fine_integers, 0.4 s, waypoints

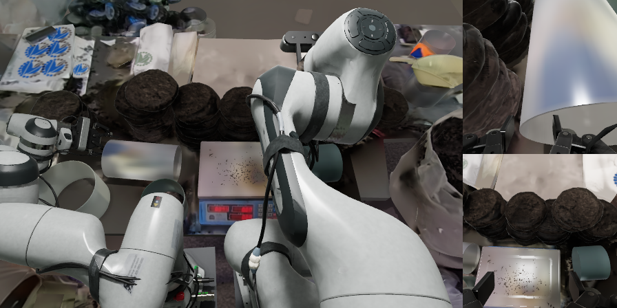R 348 -198 564, 47 1 -89, -2 -100 -2, 89. L 537 419 99, 15 -74 -65, -93 12 -35, 50. Camera -109 -3 1092, 50 -5 -87, -6 -100 3
34844,-19767,56412,-30326,381,-7482,8912,53702,41871,9934,15413,-20591,10631,4993

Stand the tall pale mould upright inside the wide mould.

34844,-19770,56416,-30326,381,-7484,8914,54819,41221,10836,14499,-20445,11681,5052
